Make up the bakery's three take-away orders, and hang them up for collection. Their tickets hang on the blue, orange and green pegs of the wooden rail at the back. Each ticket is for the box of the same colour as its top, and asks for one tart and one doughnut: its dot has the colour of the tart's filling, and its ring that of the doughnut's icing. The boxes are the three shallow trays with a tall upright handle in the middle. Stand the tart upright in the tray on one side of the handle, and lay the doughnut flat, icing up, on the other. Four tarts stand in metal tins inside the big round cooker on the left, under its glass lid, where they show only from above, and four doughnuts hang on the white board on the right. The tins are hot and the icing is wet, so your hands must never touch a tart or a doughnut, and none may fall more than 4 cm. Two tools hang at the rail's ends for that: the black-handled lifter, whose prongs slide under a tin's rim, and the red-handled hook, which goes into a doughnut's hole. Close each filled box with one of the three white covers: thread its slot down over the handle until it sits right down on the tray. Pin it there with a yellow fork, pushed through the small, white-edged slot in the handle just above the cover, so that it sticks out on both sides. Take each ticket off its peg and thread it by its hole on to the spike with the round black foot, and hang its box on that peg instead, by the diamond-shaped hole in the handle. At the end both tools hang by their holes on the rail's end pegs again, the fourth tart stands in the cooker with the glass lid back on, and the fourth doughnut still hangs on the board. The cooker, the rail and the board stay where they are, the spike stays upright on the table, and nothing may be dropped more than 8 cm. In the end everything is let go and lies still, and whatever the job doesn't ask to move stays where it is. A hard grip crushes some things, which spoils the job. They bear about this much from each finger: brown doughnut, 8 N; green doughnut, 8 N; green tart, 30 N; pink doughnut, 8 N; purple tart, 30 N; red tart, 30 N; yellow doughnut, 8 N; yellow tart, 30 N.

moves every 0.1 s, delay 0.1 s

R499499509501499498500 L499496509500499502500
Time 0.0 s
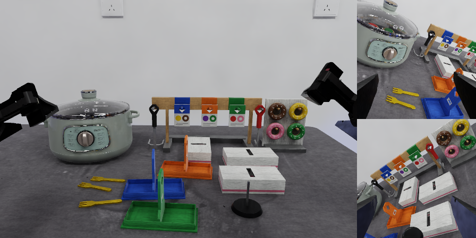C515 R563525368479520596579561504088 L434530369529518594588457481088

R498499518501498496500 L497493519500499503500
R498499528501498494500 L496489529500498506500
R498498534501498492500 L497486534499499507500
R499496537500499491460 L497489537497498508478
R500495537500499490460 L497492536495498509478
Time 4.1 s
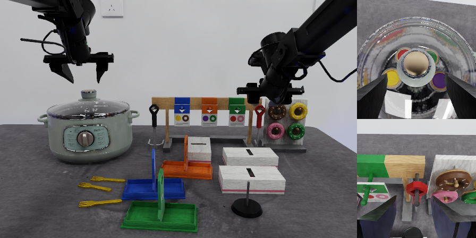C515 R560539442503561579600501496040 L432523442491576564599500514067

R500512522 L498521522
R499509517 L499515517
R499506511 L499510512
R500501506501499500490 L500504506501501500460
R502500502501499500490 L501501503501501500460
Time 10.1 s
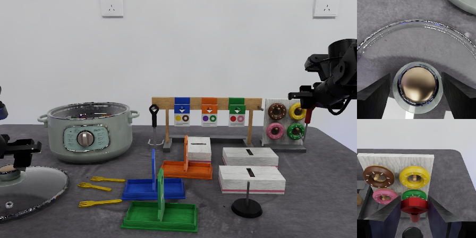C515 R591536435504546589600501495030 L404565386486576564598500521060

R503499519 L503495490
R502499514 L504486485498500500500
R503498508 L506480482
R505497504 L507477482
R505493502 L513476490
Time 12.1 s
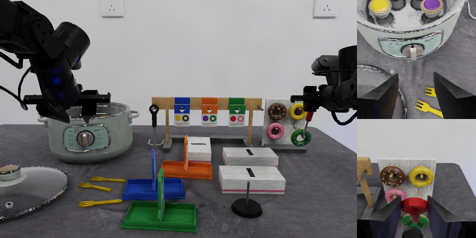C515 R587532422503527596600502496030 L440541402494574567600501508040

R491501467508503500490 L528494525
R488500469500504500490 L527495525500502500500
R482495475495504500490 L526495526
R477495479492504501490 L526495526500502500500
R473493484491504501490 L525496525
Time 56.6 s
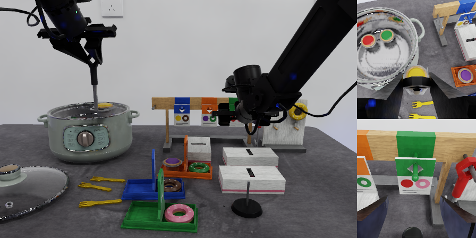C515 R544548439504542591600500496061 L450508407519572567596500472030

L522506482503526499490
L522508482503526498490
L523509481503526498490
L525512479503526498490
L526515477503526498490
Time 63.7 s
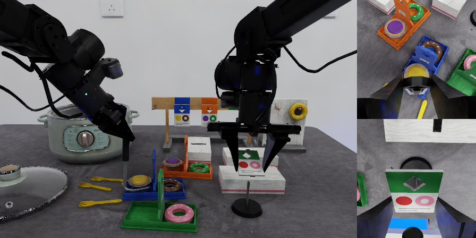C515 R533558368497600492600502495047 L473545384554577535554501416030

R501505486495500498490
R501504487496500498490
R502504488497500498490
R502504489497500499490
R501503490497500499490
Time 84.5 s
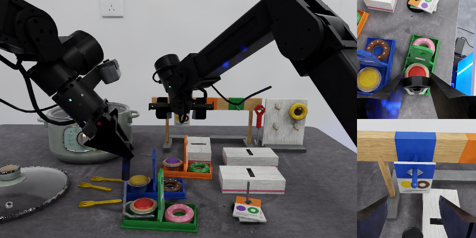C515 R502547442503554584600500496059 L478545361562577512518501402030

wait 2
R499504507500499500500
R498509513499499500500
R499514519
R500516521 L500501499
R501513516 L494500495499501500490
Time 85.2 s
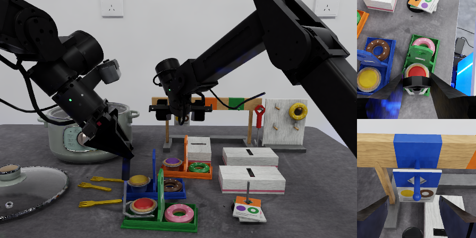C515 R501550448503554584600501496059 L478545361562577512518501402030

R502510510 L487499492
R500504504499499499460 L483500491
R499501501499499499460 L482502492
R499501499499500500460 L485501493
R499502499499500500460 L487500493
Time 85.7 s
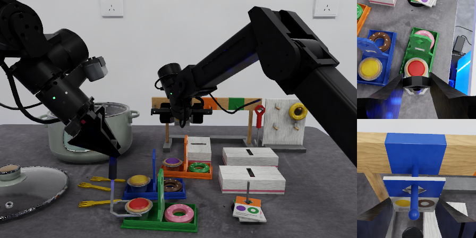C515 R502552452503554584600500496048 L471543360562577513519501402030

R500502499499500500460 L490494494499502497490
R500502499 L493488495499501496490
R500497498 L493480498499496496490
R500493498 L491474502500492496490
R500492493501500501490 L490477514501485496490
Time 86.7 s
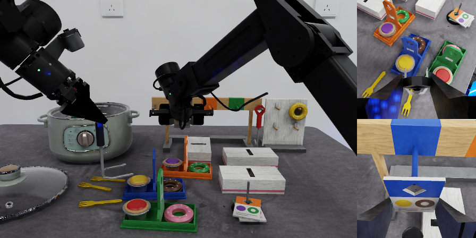C515 R502551443503556583600500496048 L463531373560571537550502414030

R507491466489503501490 L501502539503477495490
R510491464487503501490 L501503540503477496490
R512490463485503502490 L502502541504477496490
R513489463484503502490 L503502541504478496490
R515490463484504502490 L504501541505479496490
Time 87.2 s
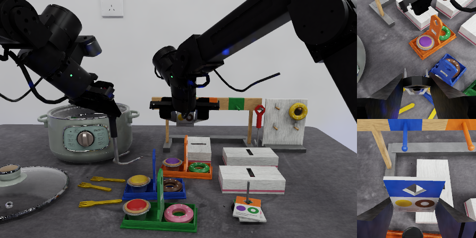C515 R505547427505570571600501492048 L465533390548566558576501436030

R516490464484504502490 L504501541505479496490
R517491463484504502490 L504501541505480496490
R519492463483504501490 L504502541505480497490
R520495463483504501490 L505502540505481497490
R521498462483504501490 L506504538505482498490
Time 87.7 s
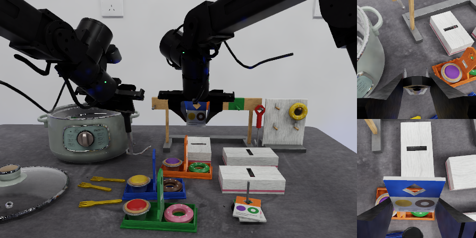C515 R511543411506586551599502486047 L468536409531561573592500461030

R520500462483504502490 L506505537504483499490
R520502461483504502490 L506506537504484499490
R520504462484504502490 L506506537504485499490
R519505462485504502490 L507506536503486500490
R518508464486504502490 L508507535502487500490
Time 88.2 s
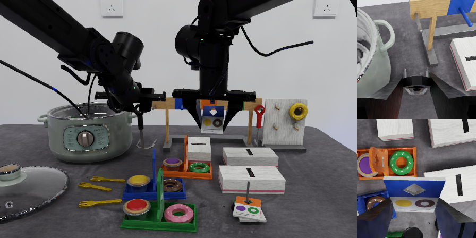C515 R519544394504596528598501480047 L473539426514557581599500483030

R517509465486504503490 L508510533501489500490
R515511466487504503490 L508510529501492500490
R514513466488504503490 L508508526501494500490
R513516468489503503490 L504504515501496501490
R512517471490503503490 L500503505
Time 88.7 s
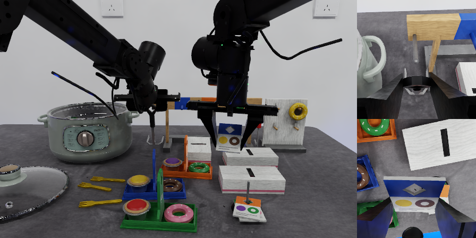C515 R525550378500600507597502474047 L479542440505556583600499495030

R509517475492503503490 L498503501
R507516478494502502490 L497503501
R506513482496502502490 L497503501
R504506489 L497503501
R504505492498501500490 L498502501
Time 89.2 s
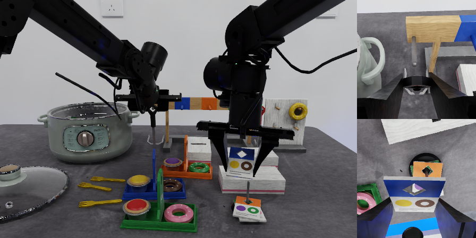C515 R529558367497600496596502471047 L479542440503555583600500496030

R505506491
R506507490498500499490
R504505491498500500490
R503505492
R503504492498500500490
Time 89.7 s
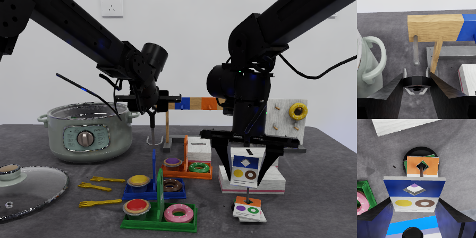C515 R530561364497600494595501470047 L479543440502555583600501497030

R504504493
R504504492
R503502494
R501500496
R501499497
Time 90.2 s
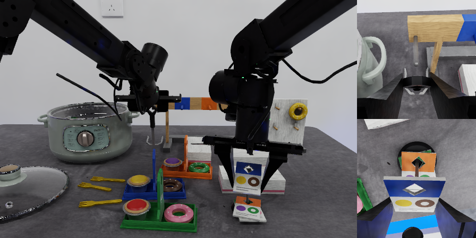C515 R531563362497600493595501470047 L479543440502555583600501497030

R502499497
R502499497
R502499497
R501499498
R501500498
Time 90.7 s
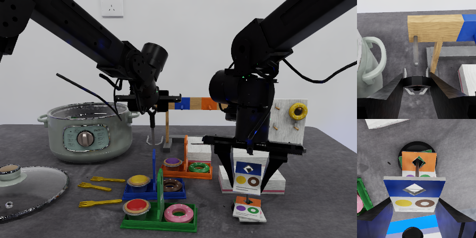C515 R531563362496600493595501470047 L479543440502555583600501497030

hold
hold
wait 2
R500508501 L499498492500503500490
R499516502 L498495484499505499490
R499523502 L495491475499508499490
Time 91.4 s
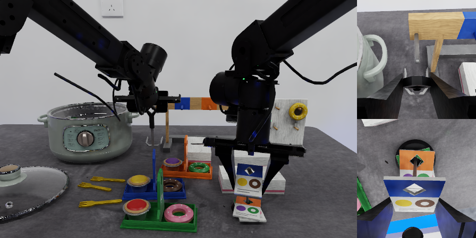C515 R531564361497600492595500470047 L478543439503556583600500496030

R499525502 L492489470498509500490
R499519502 L492491467498510501490
R499513502500501500490 L492492465497511501490
R499506502 L493493464496513501490
R500503500 L493492465496513501490
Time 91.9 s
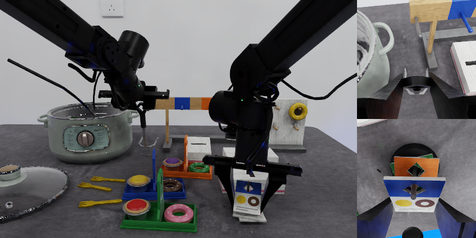C515 R531573361497600492595500470047 L473538424514559580598500483030

R500501500500500500514 L494493464496514501490
R500501501500500500513 L494493464496514502490
R500500500500500500511 L495493463496515502490
L495493463497515502490
R501490500 L496494462496516502490
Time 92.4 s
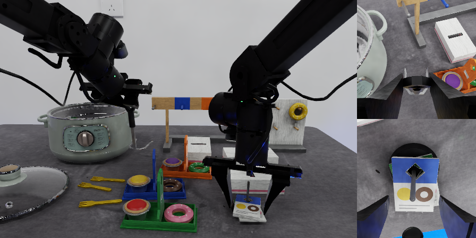C515 R532573361498600491595500470059 L469533408528563572593500464030

R502480500 L496495462496517502490
R503470505501499498500 L497496461496517502490
R504467508502498497500 L497496461496517502490
R504470517504496496500 L498497460497517502490
R503474525506496496500 L498498460497517502490
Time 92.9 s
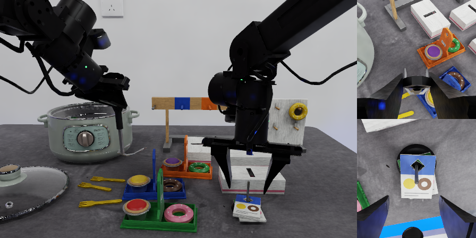C515 R531562364498600494596500471059 L466529391542567561583500444030

R501480531506496497523 L499501460496517502490
R500483533506496497523 L499502460496516502490
R499486534506496497513 L500505459497516503490
R499487535506496497500 L500506459497516503490
R499490536506496498500 L501509460498515502490
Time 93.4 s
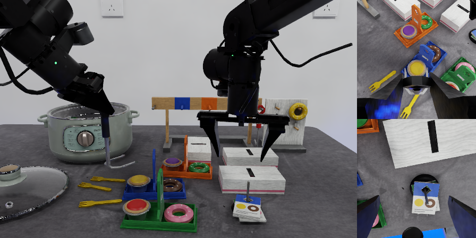C515 R530553379501600503597499476081 L464529374551571548568500427030

R498491536506496498500 L502511462498513502490
R497493537507496497500 L503514464498512502490
R496494537507496497500 L503516466498510501490
R496496537507496498500 L504518469499509500490
R495497538507496498500 L505518472499508500490
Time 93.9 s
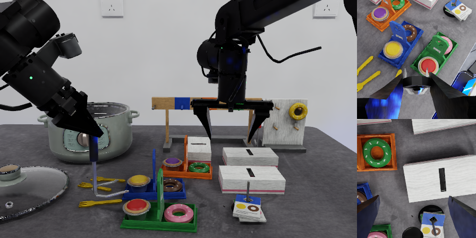C515 R528549396503599513598499481081 L464535359555575537555501417030

R494499539507496498500 L504510483500505500490
R492501540507496498500 L502503493
R491503538507497498500 L501499497
R490505537507497499500 L501500497
R489509535507497499500 L501500498
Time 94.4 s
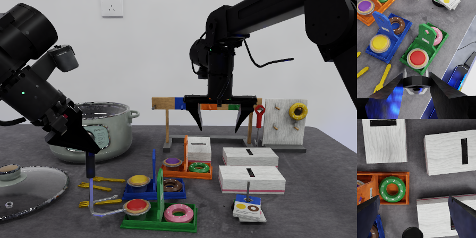C515 R524550413504597523599500486081 L464539353556575534551502414030

R488511535507497499500 L501500498
R492508523505498499500 L502499498
R492509518504498499500 L501499498
R490509518504498499500
R489512518504498499500
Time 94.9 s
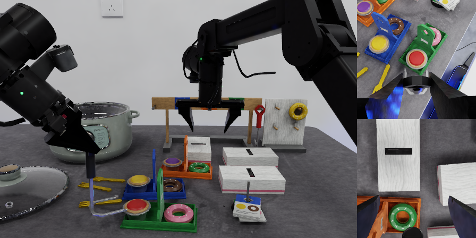C515 R519554424503595530599500489081 L464539353557575534550501414030

R492509511503499499500
R494507509503499499500
R494507508
R494508508
R495508507
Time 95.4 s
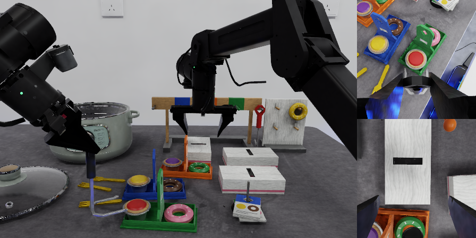C515 R516558428503595532600500490081 L464539353557575534550501414030

R496507506
R496507506
R495507506502499500500
R496506506
R497504504
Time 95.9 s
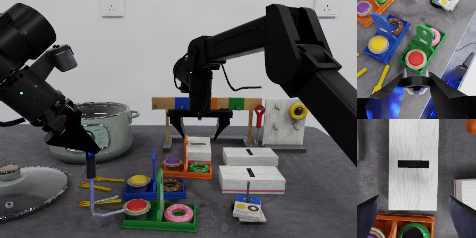C515 R514561430503594533600500491081 L464539353557575534550501414030

R499503503
R500502503
R500502503
R500502503
R500501502
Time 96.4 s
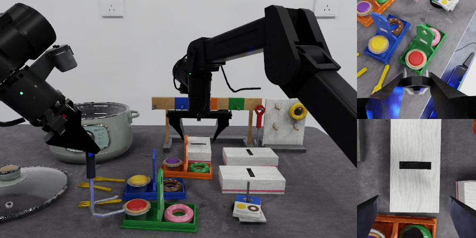C515 R514562430503594533600500491081 L464539353557575534550501414030

hold
hold
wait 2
R499508501 L503506503
R499515502501500501500 L505512505499499502490
R499524501 L506513506
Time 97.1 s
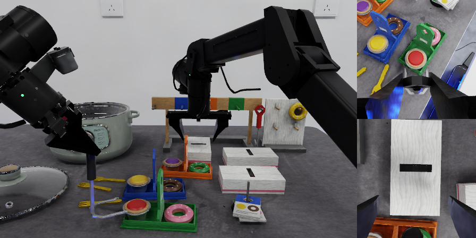C515 R513563431503594534600500491081 L465540353557575533550500413030

R500525500 L505510507500499502490
R499517501 L507505507
R500511500 L510501508
R500505500500500500460 L512499509
R500502499499500500460 L512497511
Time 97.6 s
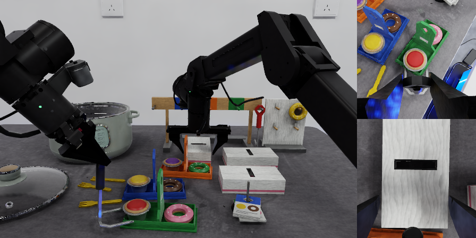C515 R514572431503594535600500491076 L468545355555578531550500414030

R500500499499500500460 L513497511
R500500499499500500460 L513497510
R501500499499500500460 L511497507502500499490
R501500498 L508496506502500498490
R503489497 L504493504503500496490
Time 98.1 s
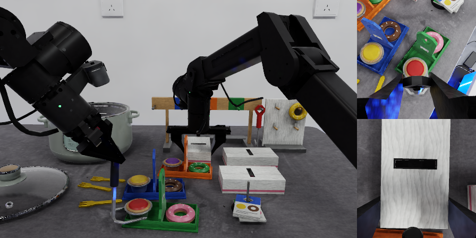C515 R514572431503594534600500491072 L473545357555577532550500413030

R505479496 L501491502504500495490
R506468497 L503493503503500496490
R506461499 L507496506502499498490
R505463499 L509498508501499500490
R504467498 L509498508
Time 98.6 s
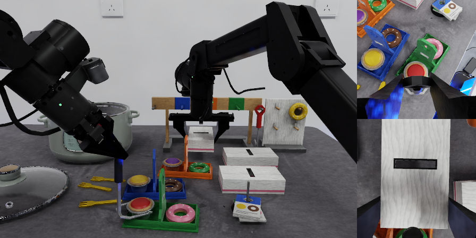C515 R515562430503594534600500491072 L475544358558574533550500414030

R505477494500500501490 L508500507500500502490
R507486491501500502490 L508503505499500504490
R512491482 L505502503499500503490
R515491477 L501500502
R515490473 L500498502
